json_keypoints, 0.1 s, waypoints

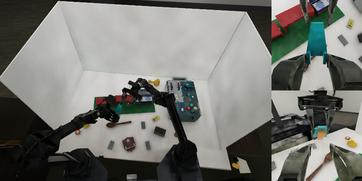R 338 36 178, -80 60 -7, 60 79 -10, 41. L 270 90 179, 37 -40 -83, -58 -80 13, 38. Camera -167 -8 1059, 57 -4 -82, -6 -100 1
{"right": {"points": [434.0, -35.7, 187.0, 319.8, 11.7, 181.0, 356.2, 59.8, 175.0]}, "left": {"points": [224.9, 138.5, 279.1, 253.0, 66.8, 182.6, 286.7, 113.2, 175.3]}}

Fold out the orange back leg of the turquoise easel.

{"right": {"points": [434.0, -33.8, 183.4, 319.9, 13.5, 177.6, 355.4, 60.8, 170.8]}, "left": {"points": [228.8, 134.7, 285.2, 269.1, 77.8, 187.0, 280.8, 93.8, 184.6]}}
